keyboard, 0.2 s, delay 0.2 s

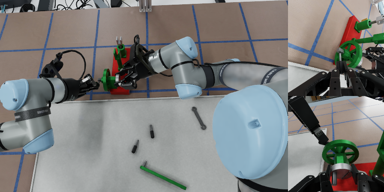R -130 723 395, -83 56 -6, 3 15 99, 46. L -211 695 354, 44 76 48, 72 -61 32, 12. Camera 792, -3 91 41, 100 4 0

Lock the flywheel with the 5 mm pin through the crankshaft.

R> x40 L> d1 f1 x12
